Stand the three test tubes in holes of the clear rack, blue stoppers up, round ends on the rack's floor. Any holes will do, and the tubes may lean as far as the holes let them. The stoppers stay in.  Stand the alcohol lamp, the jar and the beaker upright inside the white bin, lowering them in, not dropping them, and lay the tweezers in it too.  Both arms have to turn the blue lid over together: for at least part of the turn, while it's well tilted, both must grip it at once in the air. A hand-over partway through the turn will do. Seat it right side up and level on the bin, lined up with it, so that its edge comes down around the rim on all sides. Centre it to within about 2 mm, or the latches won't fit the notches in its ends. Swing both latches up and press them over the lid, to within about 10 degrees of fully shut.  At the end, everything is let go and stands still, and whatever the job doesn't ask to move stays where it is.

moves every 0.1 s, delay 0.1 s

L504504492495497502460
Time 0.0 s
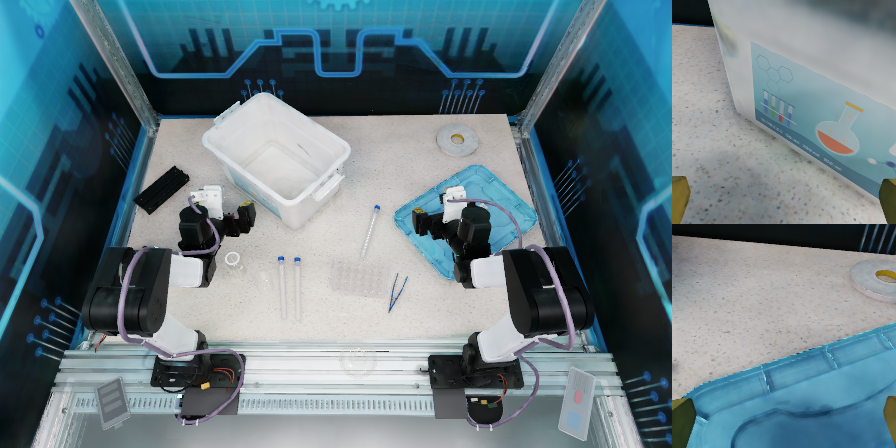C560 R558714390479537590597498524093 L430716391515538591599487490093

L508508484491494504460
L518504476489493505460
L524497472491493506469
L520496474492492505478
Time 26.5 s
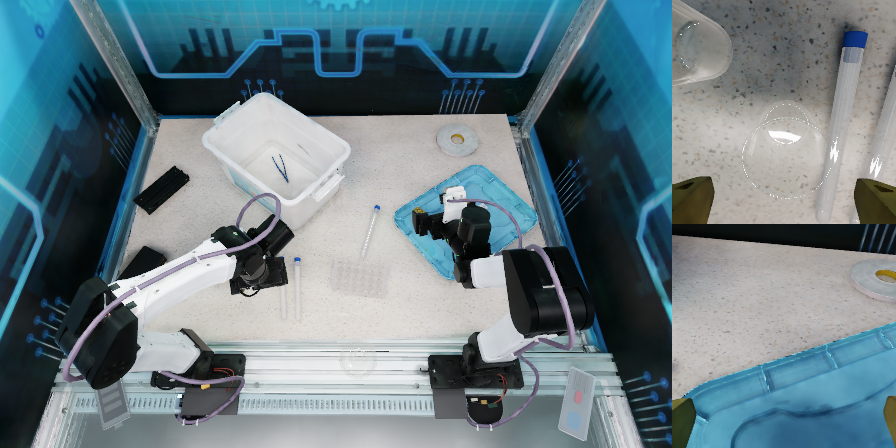C560 R558714390479537590597498524093 L453722339498598517598499517068

L502511509501514500500
L502510508501509500500
L501511507500506500500
L499513505499504501500
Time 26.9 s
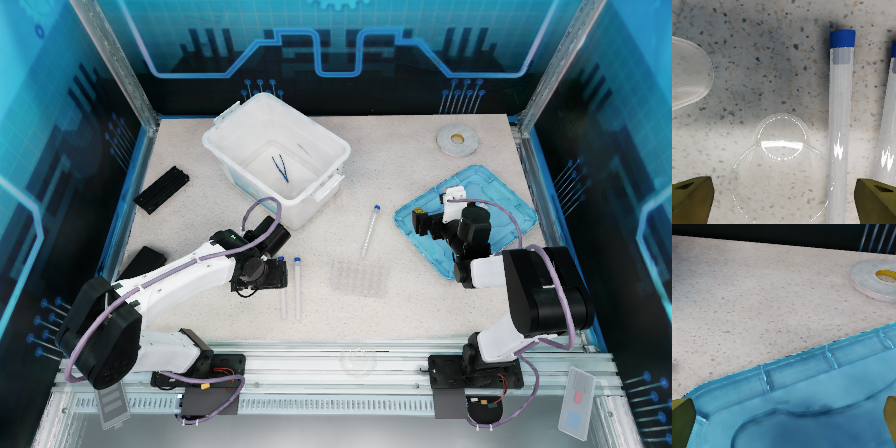C560 R558714390479537590597498524093 L453725341501598519600498508068

L499513505499503501500
L498514505499503502500
L498514504499503502500
L498511504499503502500
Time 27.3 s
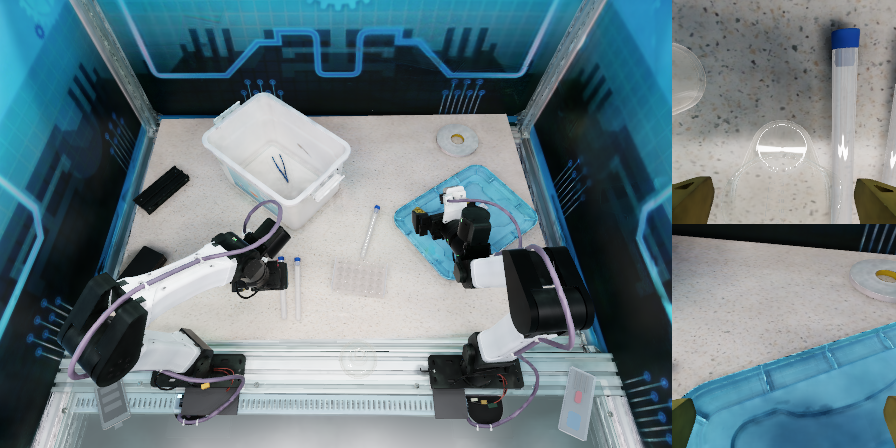C560 R558714390479537590597498524093 L453728341501598519600498506068

L498507504
L498505504
L498505503
L498505503
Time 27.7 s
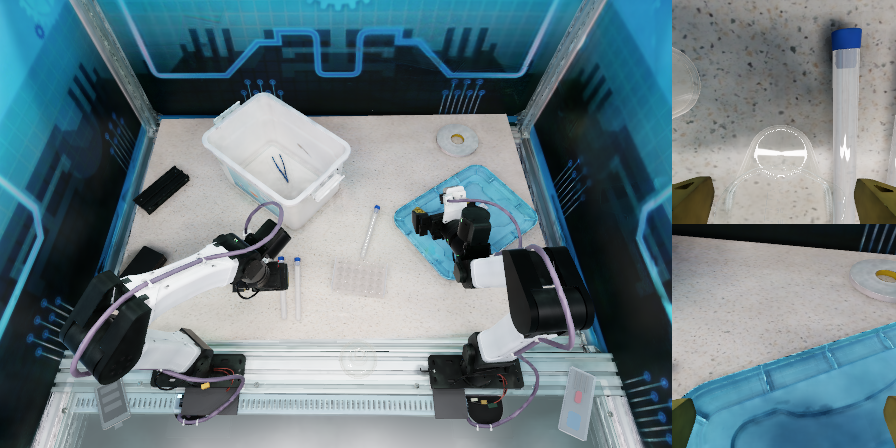C560 R558714390479537590597498524093 L453728341501598520600498506068

L497505502
L498504502
L499501501
hold
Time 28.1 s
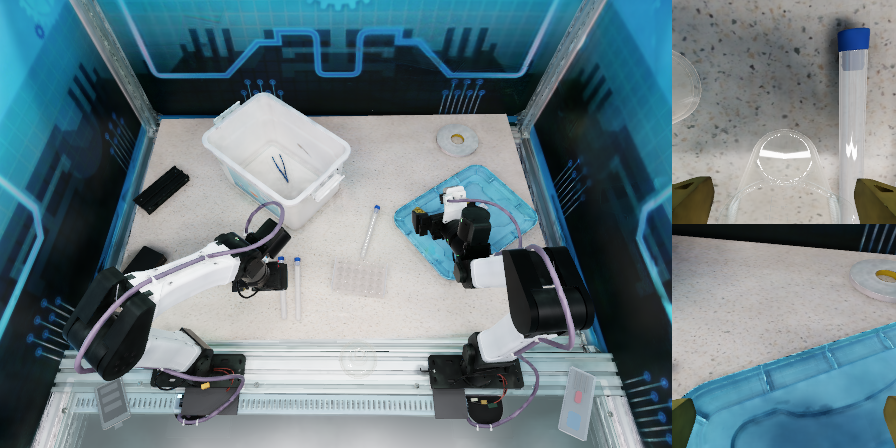C560 R558714390479537590597498524093 L453730342500598518600499504068

hold
hold
L500500501500499500460
L500500501500499500460
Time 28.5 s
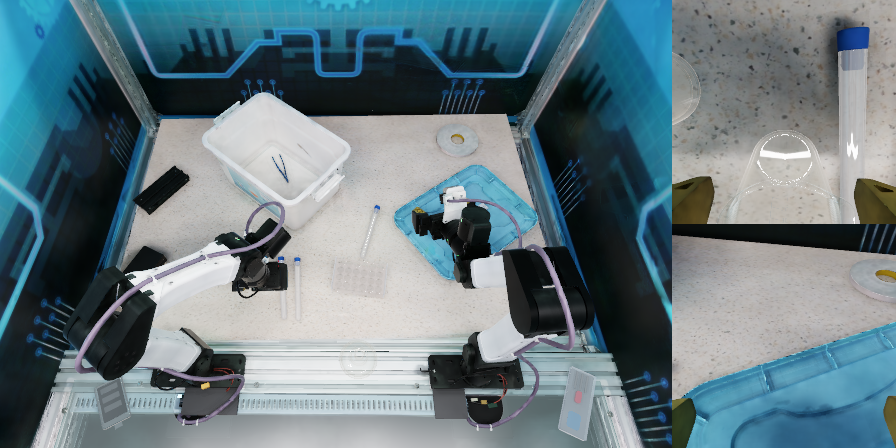C560 R558714390479537590597498524093 L453730342500598518600499504051

L500500501500499500477
L500499501500499500483
L500499501500499500483
L500500500500500500483
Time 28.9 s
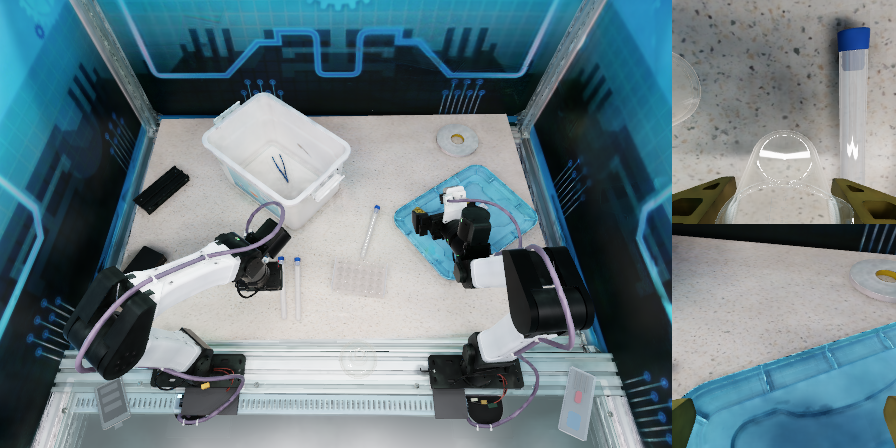C560 R558714390479537590597498524093 L453730342500598518600499504045

L500490499
L499479498499500501490
L500472499
L501467500500500500490
L498476497
L496484494
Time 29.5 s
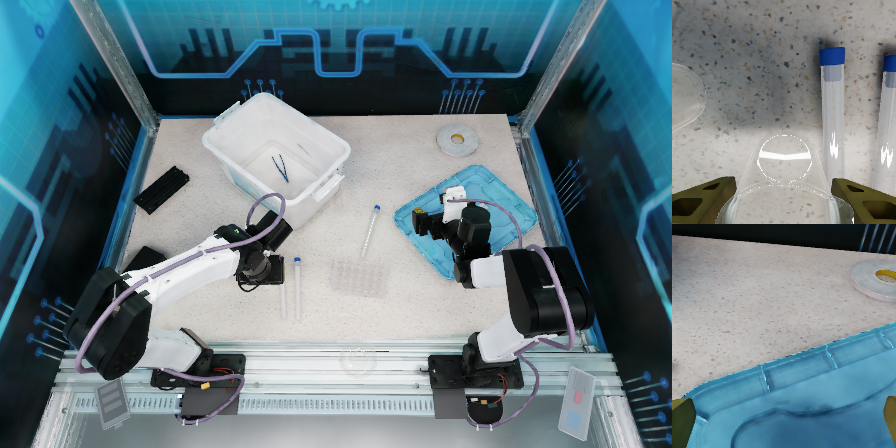C560 R558714390479537590597498524093 L454724344500598519600499504045

L495489493
L497490495
L498490496
L499490497
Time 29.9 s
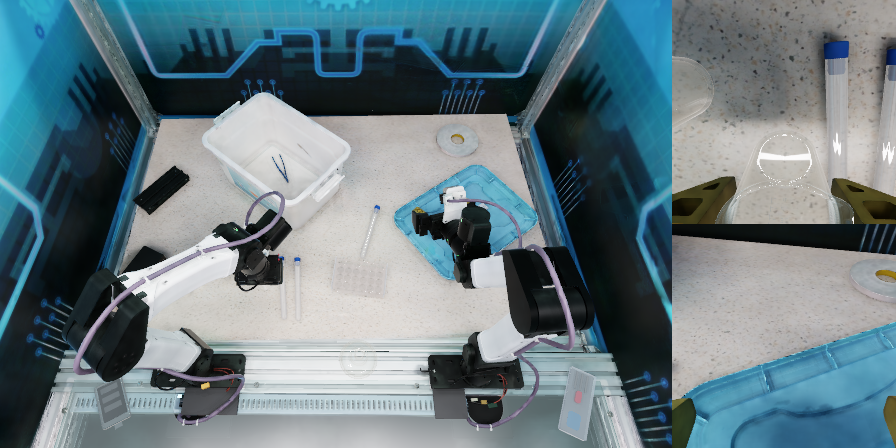C560 R558714390479537590597498524093 L453723342499599517600500504045

L499491498
L500494499
L500497500
hold
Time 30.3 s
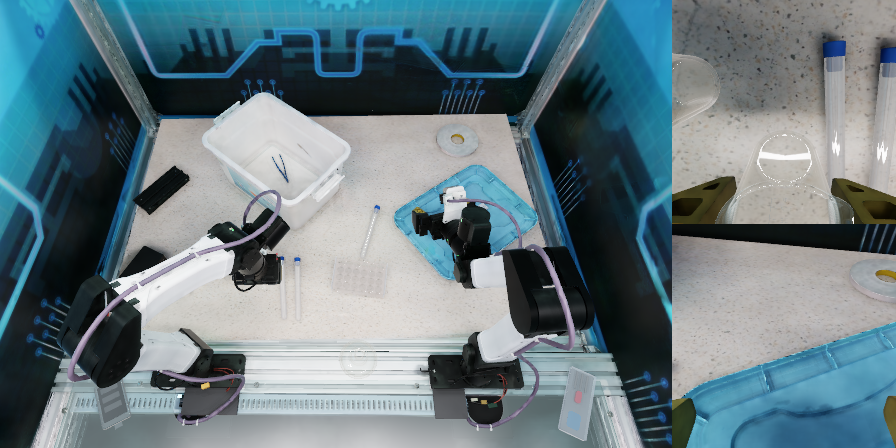C560 R558714390479537590597498524093 L453721342500598518600500504045

hold
hold
hold
L499483499499502501490
L497466498497504502490
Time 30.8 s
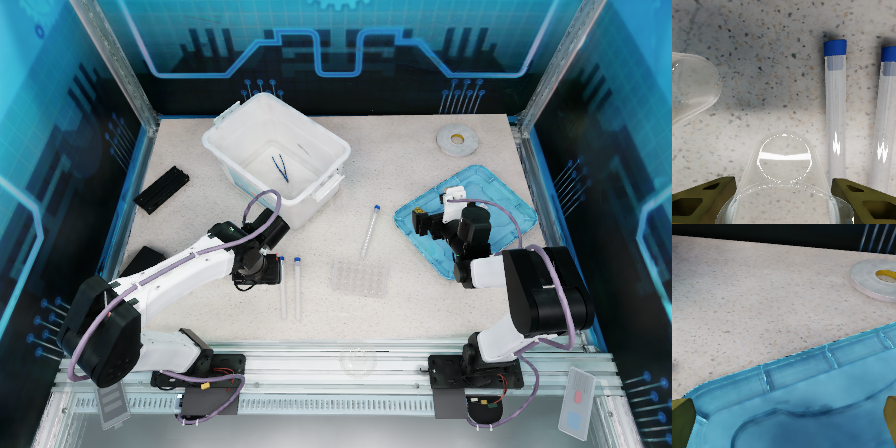C560 R558714390479537590597498524093 L453720342499598518600500504045

L498451507498509502490
L498446514499514502490
L498447520500517503490
L499451524499520504490
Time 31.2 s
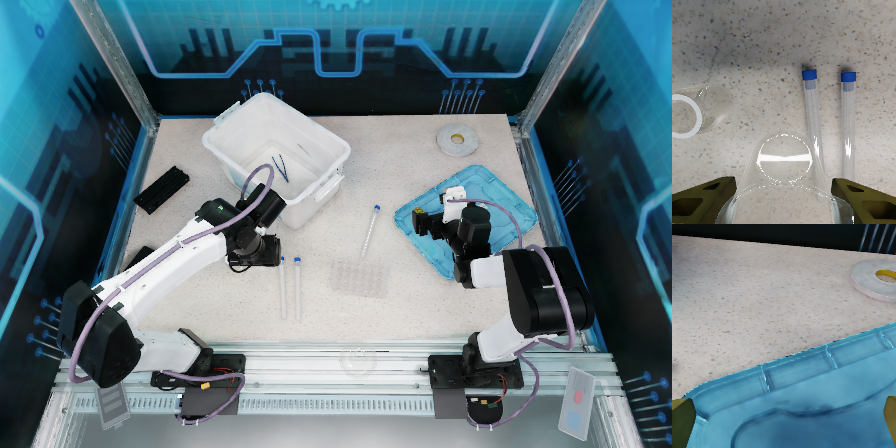C560 R558714390479537590597498524093 L454700349503597524600498496045

L502456529499520504490
L503458532499520503490
L507461538501520502490
L511462543502520501490
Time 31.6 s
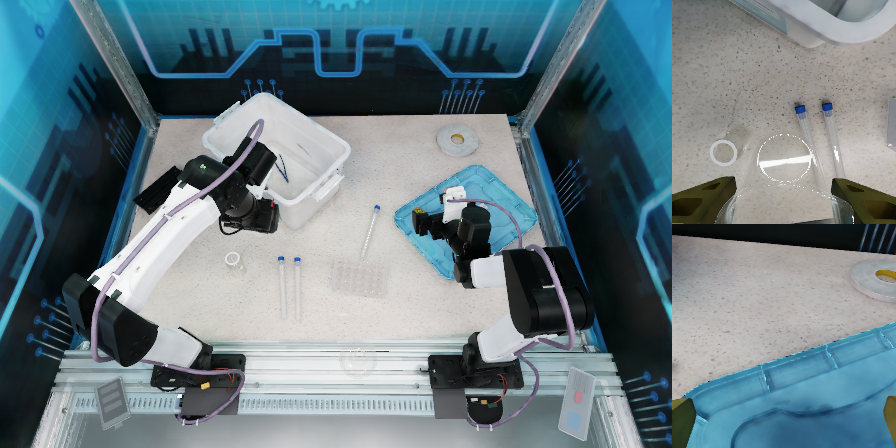C560 R558714390479537590597498524093 L455681362506596528598499481045

L513477543502518501490
L514490541501517501490
L514499538500516501490
L512503530499512500490
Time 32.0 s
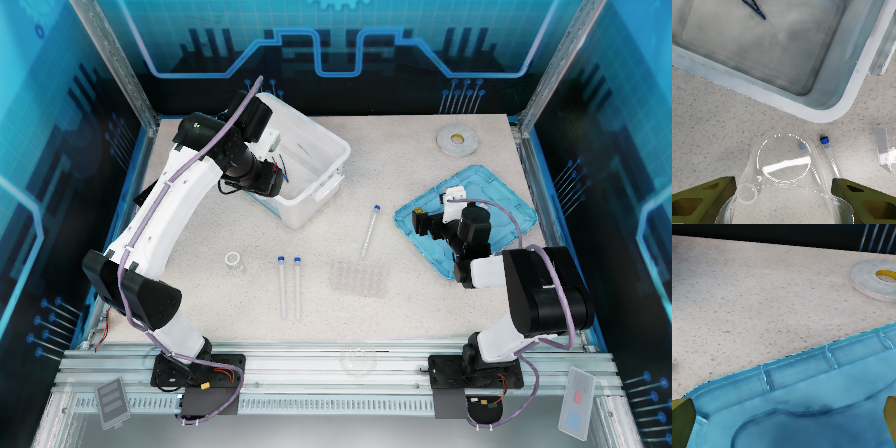C560 R558714390479537590597498524093 L459672376510594533594501467045

L513509533500512500490
L514515535500512501490
L516519543501513502490
L514520537500511501490
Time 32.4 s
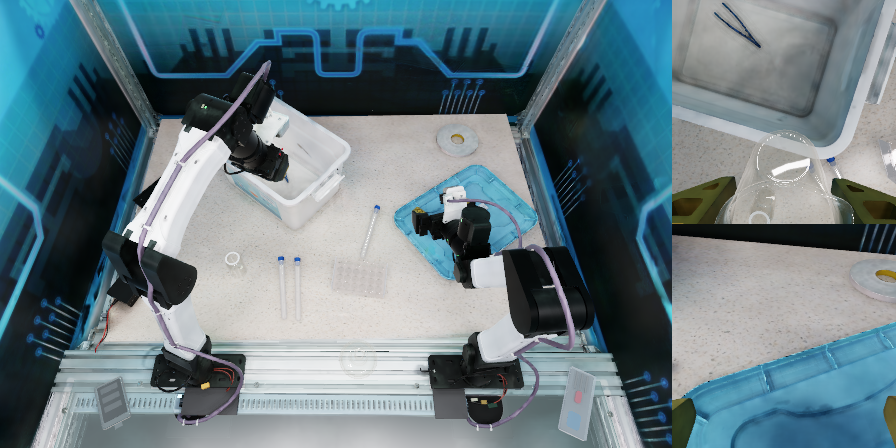C560 R558714390479537590597498524093 L461672386513594533591503458045

L512527534499511502490
L510532534499511502490
L511537538500512502490
L511535535500510501490
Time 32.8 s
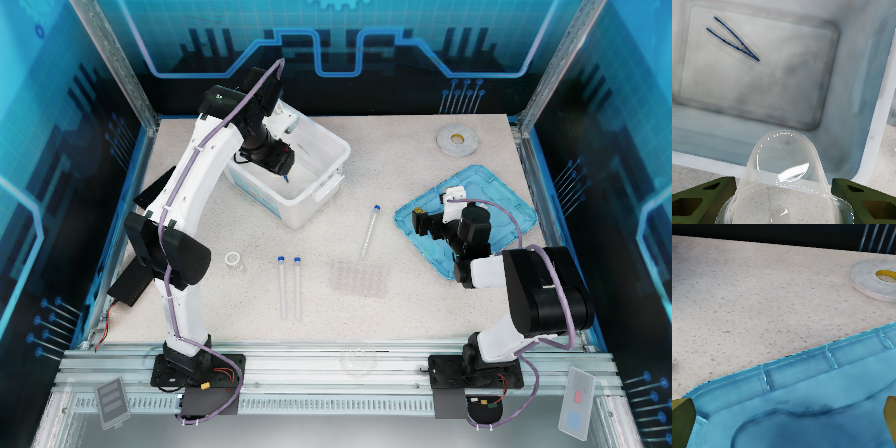C560 R558714390479537590597498524093 L463680393511595528586505450045

L510537536500510500490
L509537536501510500490
L508541539500510500490
L507538534500509500490
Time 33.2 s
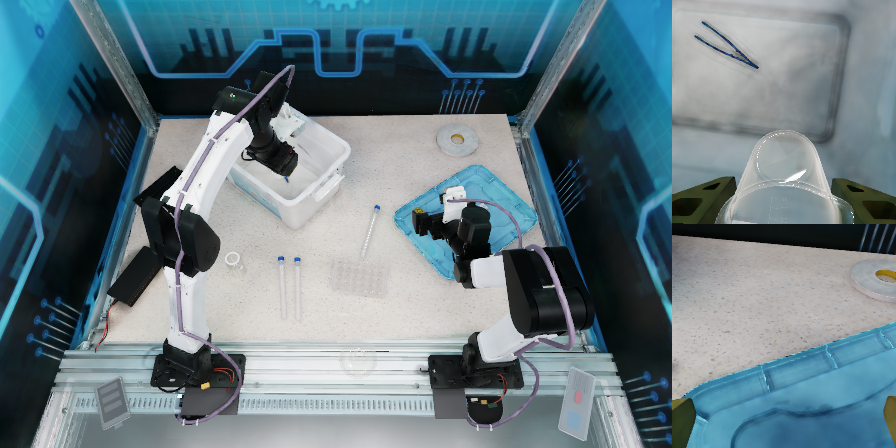C560 R558714390479537590597498524093 L463690399510596524582505443045

L504541532499508499490
L500543528498508499490
L496547529498508499490
L498541525498506498490
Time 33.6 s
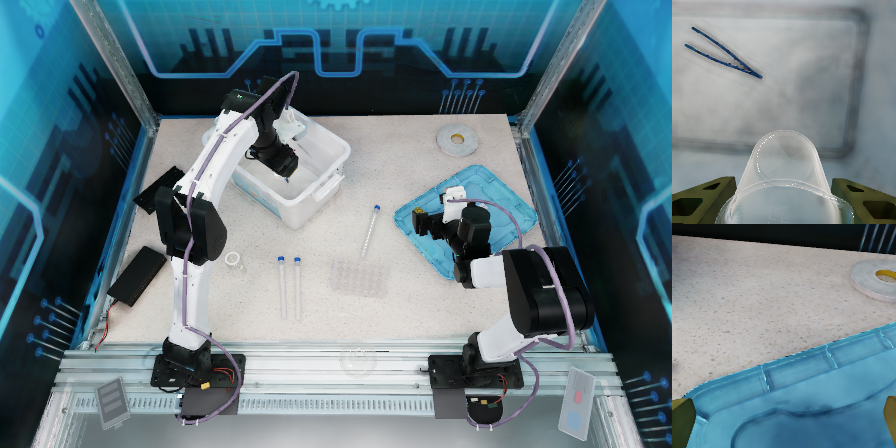C560 R558714390479537590597498524093 L461700405510597520579505439045

L497544522498506498490
L496547518497505498490
L495552516496505498490
L496551512495504498490
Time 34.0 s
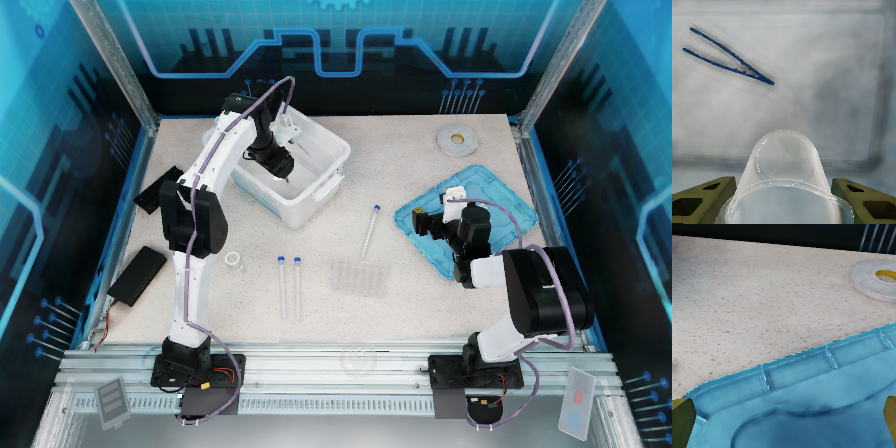C560 R558714390479537590597498524093 L458707410510598518577504436045

L498551509495503498490
L501547507497503498490
L503543506498503498490
L504539506498503498490
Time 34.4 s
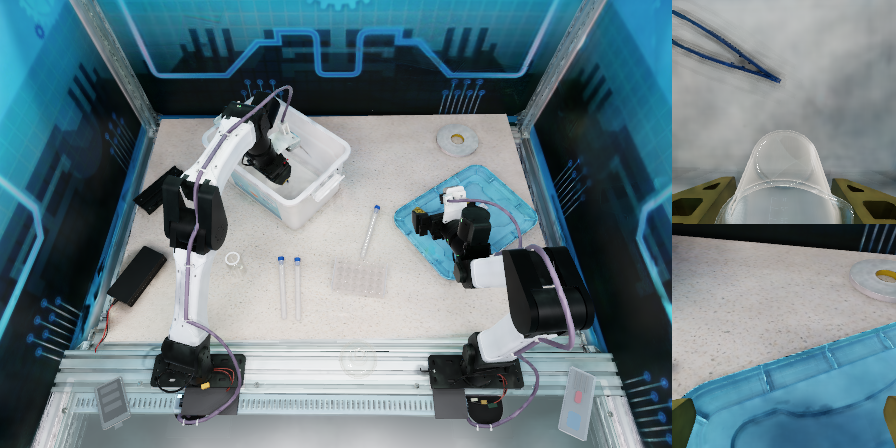C560 R558714390479537590597498524093 L456716410510598515576502436045

L504536506499502498490
L503535505499502498490
L503536502498501498490
L503533502498501498490
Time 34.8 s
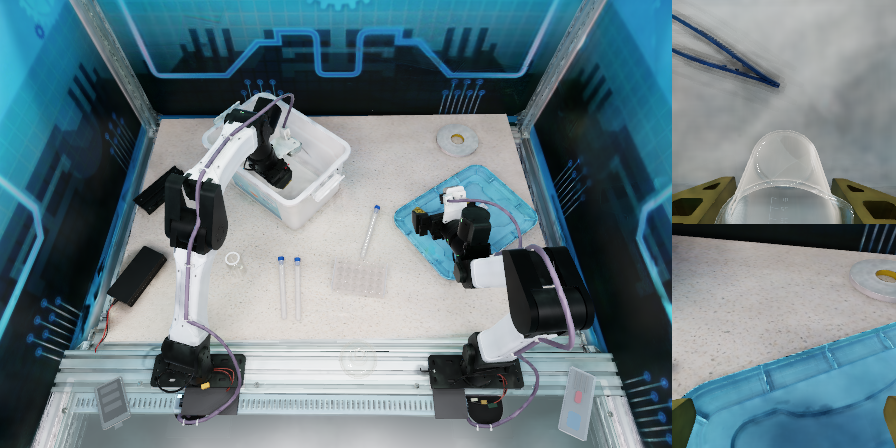C560 R558714390479537590597498524093 L456721411510598514576502435045

L503531503498501498490
L503530503498501498490
L502531502498501498490
L502531501497501498490
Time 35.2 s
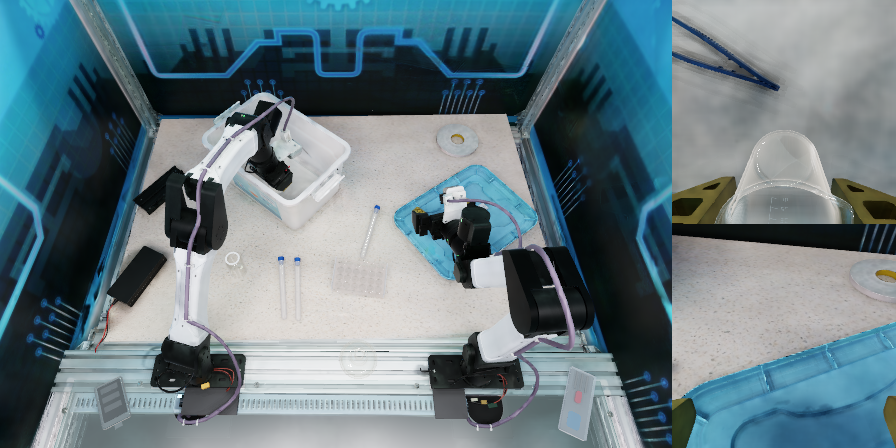C560 R558714390479537590597498524093 L456722411510598516576502435045

L502529500497501498490
L502525501497501498490
L502525501497501498490
L502525500497501498490
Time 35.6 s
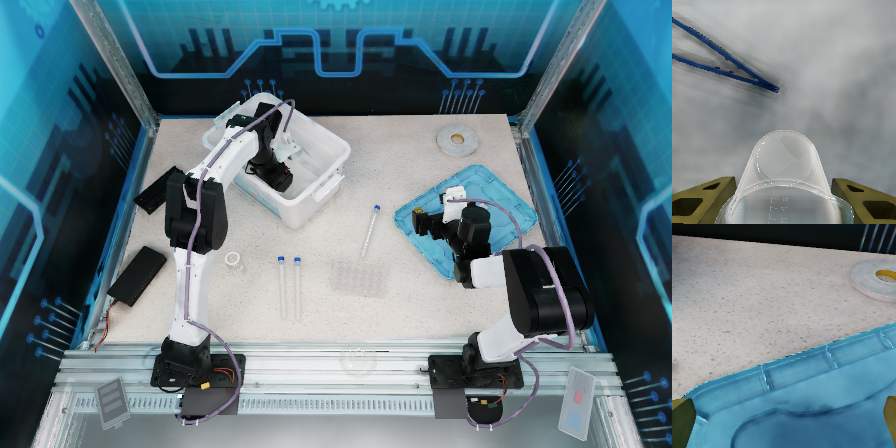C560 R558714390479537590597498524093 L456723411510598515576502435045

L502525500497501498490
L502522499497501499490
L501515499
L502505501
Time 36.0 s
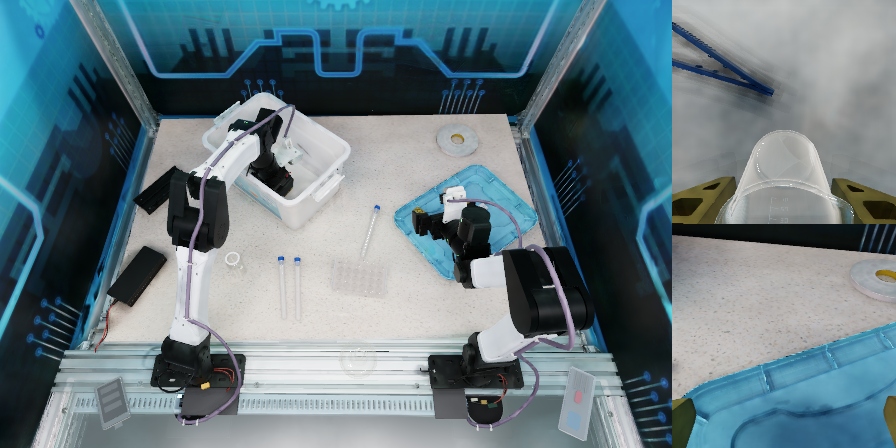C560 R558714390479537590597498524093 L456729411512599513576499435045

L501502501
hold
L500501498
L500502498
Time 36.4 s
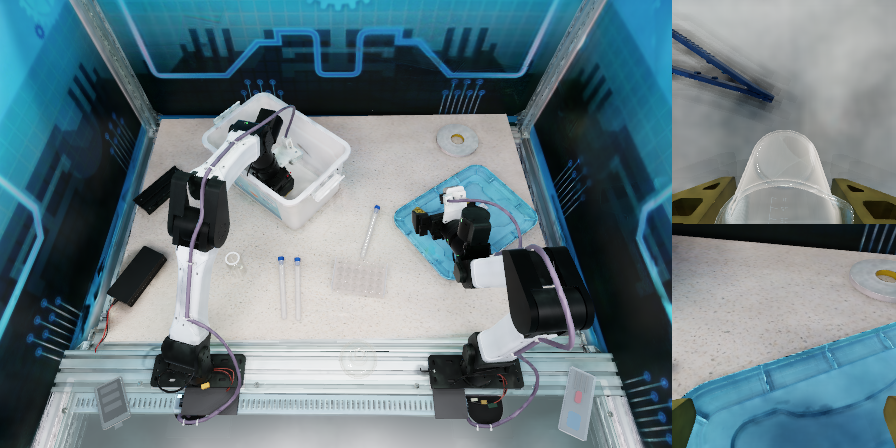C560 R558714390479537590597498524093 L457729412512598513576500434045

L500502499
L500501499
hold
L500501499
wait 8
L500501499499500500525
L500501499499500500525
L500500500500500500519
L501493502
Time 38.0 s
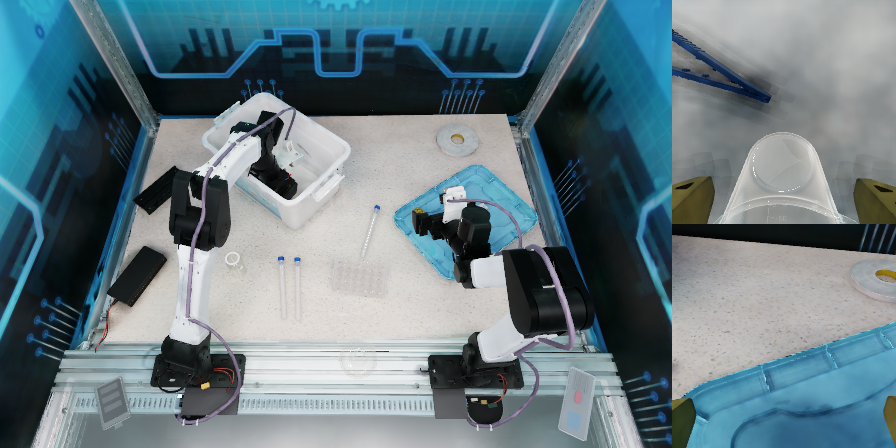C560 R558714390479537590597498524093 L457733411511599511576498434068

L501488503503500499500
L501488502503500499500
L500489502
L501489502
L500489502
L500490501
L499474497501500500500
L498459494499500500500
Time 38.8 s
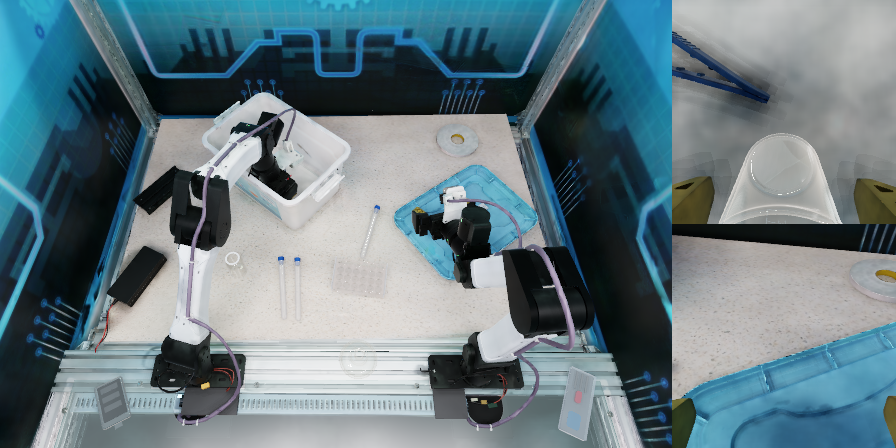C560 R558714390479537590597498524093 L457731411512599512576499434068

L499450495
L499448496
L504449493500498500500
L510451491501497499500
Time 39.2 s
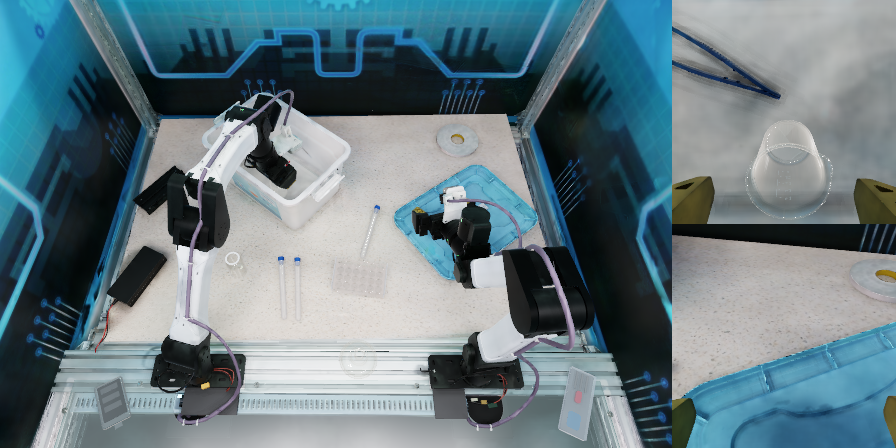C560 R558714390479537590597498524093 L457715413513598515576501434068

L518447487504495497500
L525441485508492495500
L532437479510491493500
L534436477511490492500
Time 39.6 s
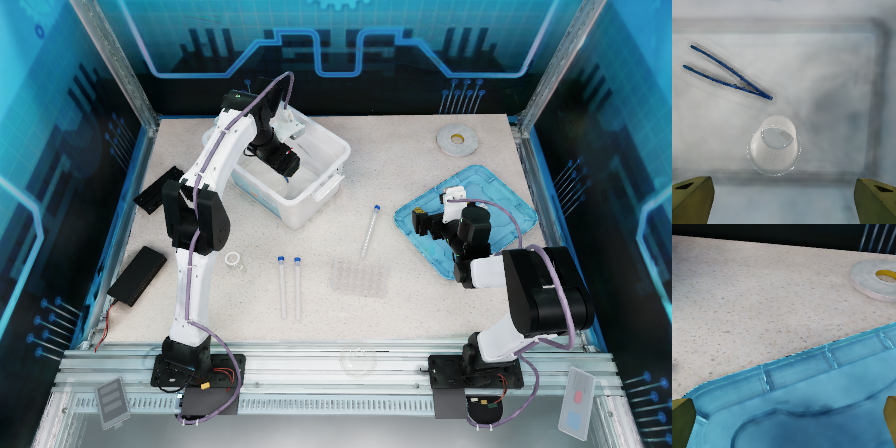C560 R558714390479537590597498524093 L464699409516596523578502437068

L531445469509490493500
L528457463507490494500
L521478460503491498500
L518490463501492500500
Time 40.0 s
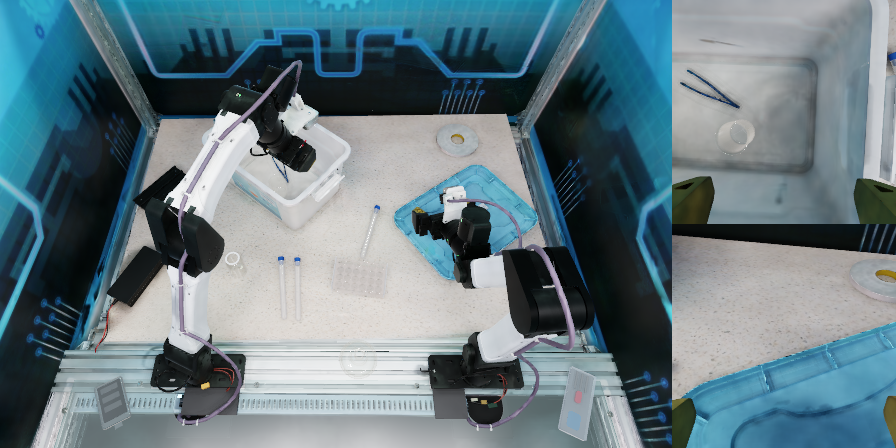C560 R558714390479537590597498524093 L475681396523592531580500440068

L515496470501493501500
L512503472501494502500
L510508470501494503500
L509509468502495503500
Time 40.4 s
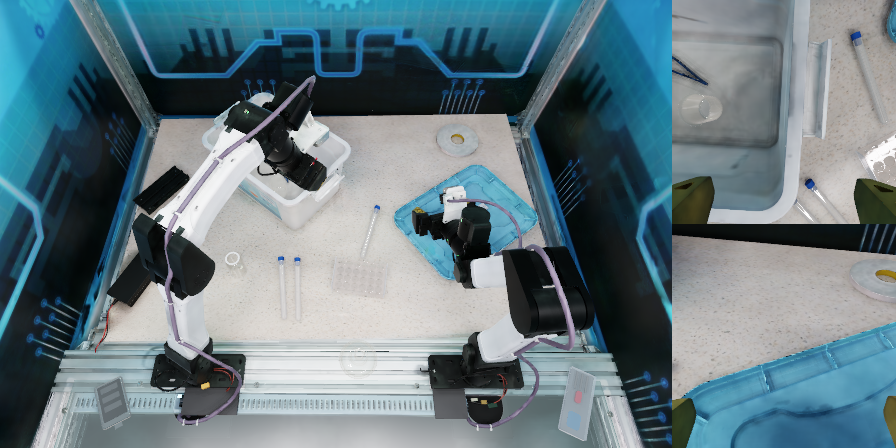C560 R558714390479537590597498524093 L479681381521594528580500440068

L510509470503496503500
L511510471504496502500
L511512472504496502500
L507509486505495502500
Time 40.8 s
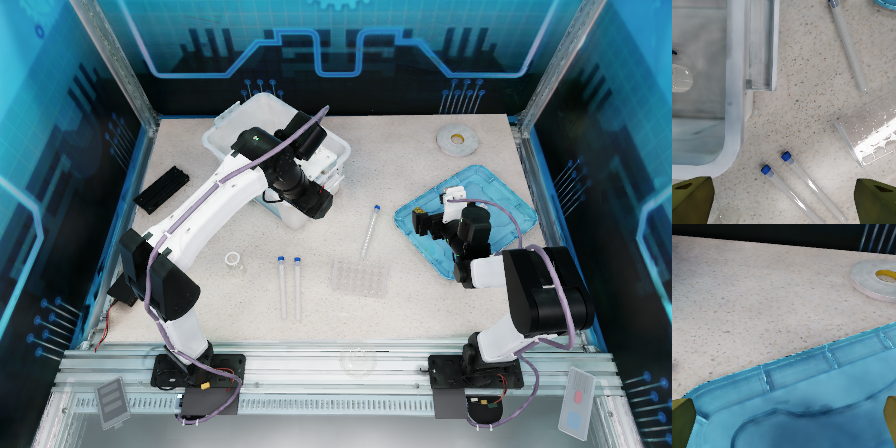C560 R558714390479537590597498524093 L482684367518595526579502439068

L508508486505495500500
L509509484506495499500
L511513474506496499500
L511507483506497499500
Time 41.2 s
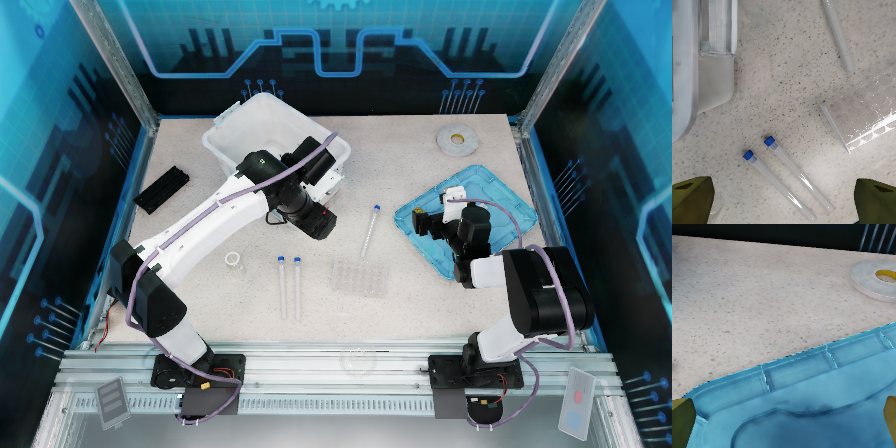C560 R558714390479537590597498524093 L484687356517595526578503438068

L512506485506496497500
L512507484507495496500
L512512475506495496500
L512508482506496497500
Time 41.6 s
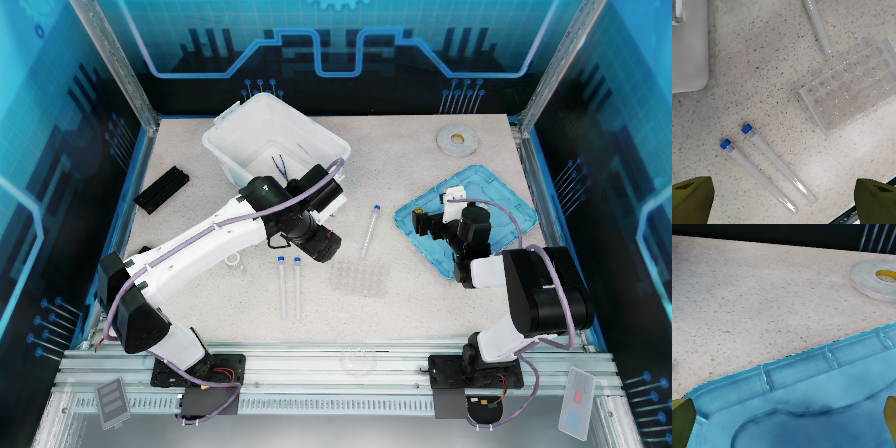C560 R558714390479537590597498524093 L486690346519594527577503436068

L513506484506495495500
L514508483507494494500
L514513475507495494500
L513508483506495494500
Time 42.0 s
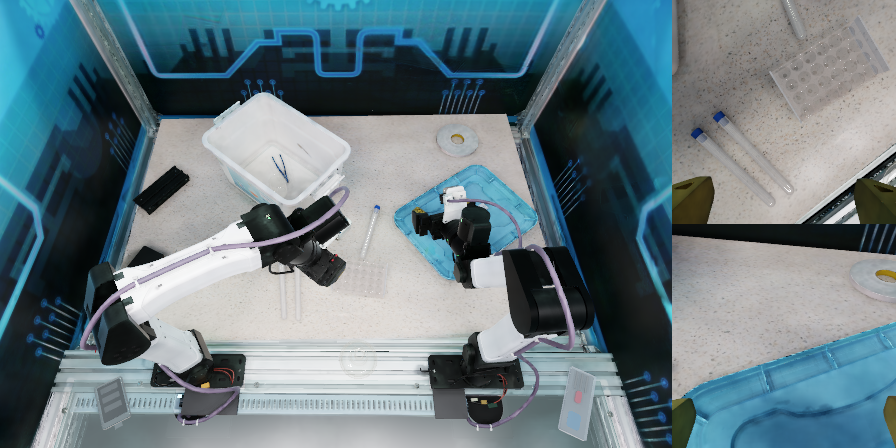C560 R558714390479537590597498524093 L489693335523593528576501435068

L514506485506494493500
L515506483507494493500
L516509473507495493500
L518510468507497493500
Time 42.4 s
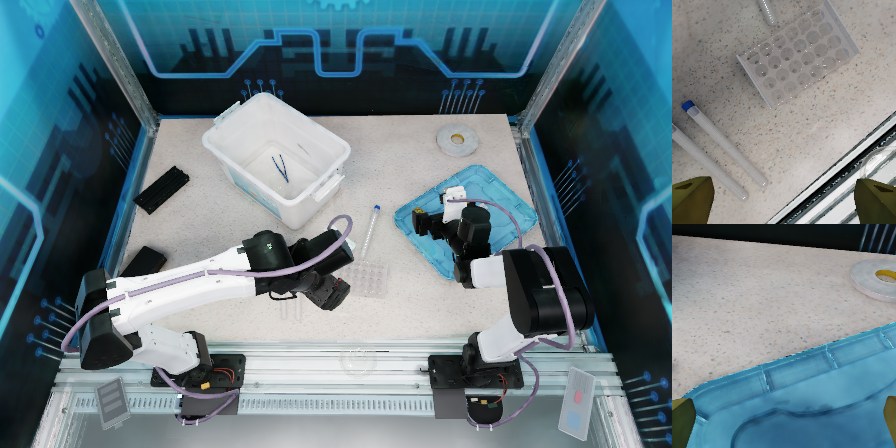C560 R558714390479537590597498524093 L492696325527592529574500433068

L518509471507495492500
L518509472507495492500
L514506485506494493500
L514506484507495493500
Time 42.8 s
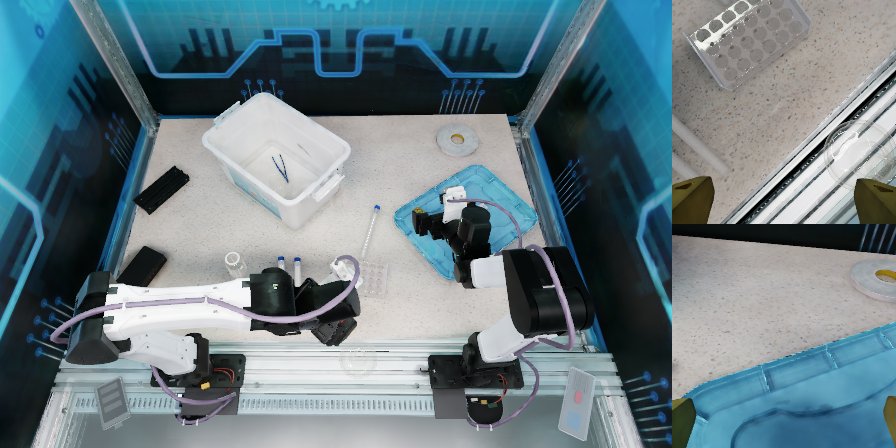C560 R558714390479537590597498524093 L495699311532590530571498430068

L514507481507495493500
L516510472508497493500
L514508479507497494500
L514510485507496494500
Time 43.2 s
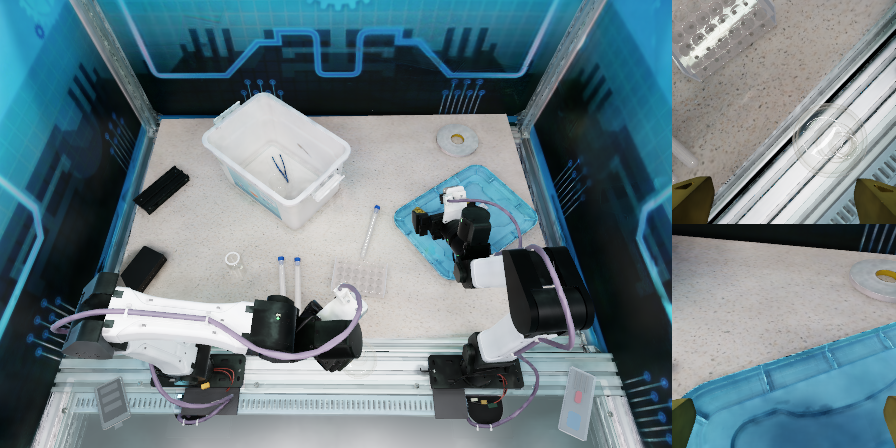C560 R558714390479537590597498524093 L498701300537588531568497427068

L514513489507495495500
L513516489507496496500
L513516488507497497500
L512514492506496497500
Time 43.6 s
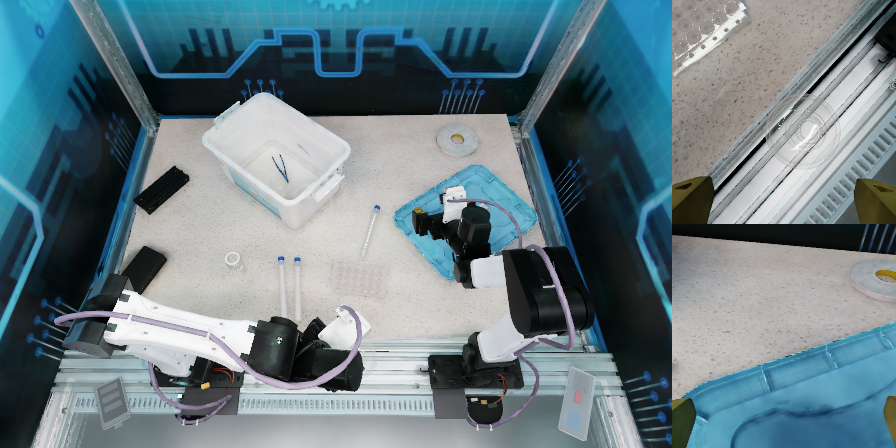C560 R558714390479537590597498524093 L499703295540586532567497426068

L511511498506495497500
L510513501506495497500
L509515503506495498500
L509517503506496499500
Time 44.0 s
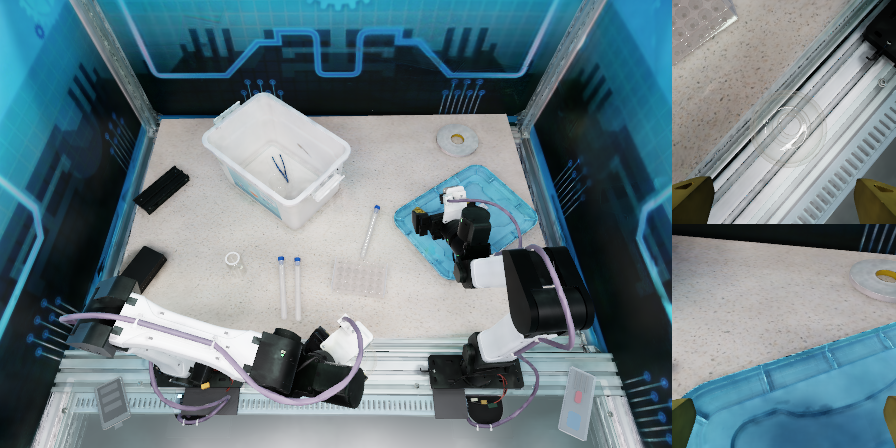C560 R558714390479537590597498524093 L501704292542584533567496426068

L510516502506497499500
L510516502506497499500
L510515502506497499500
L509513503505497499500
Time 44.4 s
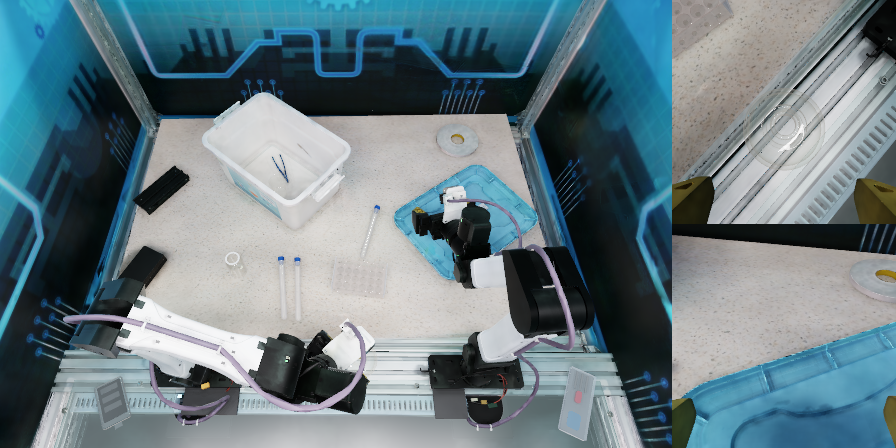C560 R558714390479537590597498524093 L502707291542584534567497425068

L507511504505496499500
L506510505505496499500
L505509505505496499500
L505509506505496499500
